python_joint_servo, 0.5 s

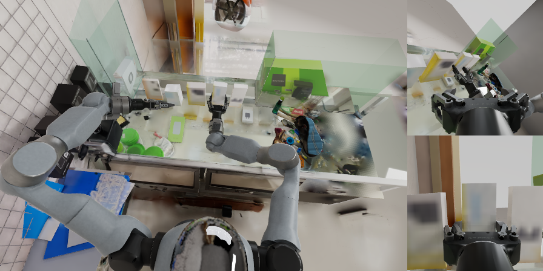R joints -165 -80 91 72 90 32 64, 771 -13 95, 100 -1 2, -1 -100 -2, 72. L joints 103 43 -35 -84 -137 23 57, 573 204 256, 37 -86 -36, -54 -51 67, 101. Camera 43 18 1038, 44 3 -90, 9 -100 1
right.servo_j([-2.884, -1.394, 1.591, 1.262, 1.571, 0.558, 1.112])
right.gripper.move(0.072)
left.servo_j([1.789, 0.751, -0.604, -1.460, -2.395, 0.403, 0.999])
left.gripper.move(0.101)

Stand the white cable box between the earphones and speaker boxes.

right.servo_j([-2.900, -1.408, 1.591, 1.242, 1.567, 0.567, 1.116])
right.gripper.move(0.032)
left.gripper.move(0.102)
